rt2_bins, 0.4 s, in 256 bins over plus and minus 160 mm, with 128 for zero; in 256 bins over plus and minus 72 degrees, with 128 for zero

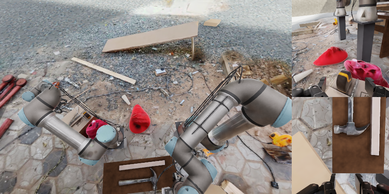R -329 -102 599, 0 -3 -100, 100 1 0, 40. L 327 739 391, -24 -87 -44, -95 30 -8, 74. Camera -194 35 1471, 46 -3 -89, -10 -99 -2

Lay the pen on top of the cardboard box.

0 128 129 128 128 128 128 140 166 51 99 136 120 100 78
